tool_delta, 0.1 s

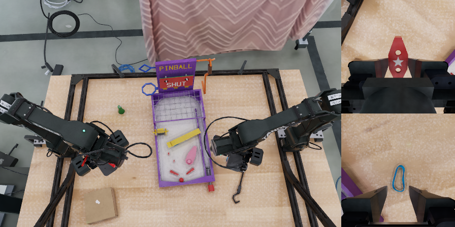R 228 950 270, 0 100 0, 94 0 -33, 38. L -245 851 240, -1 100 9, 81 -4 58, 36. Camera 997, -2 90 43, 100 2 0

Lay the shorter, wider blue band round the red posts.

R500501505500500499501 L500500500500500500495
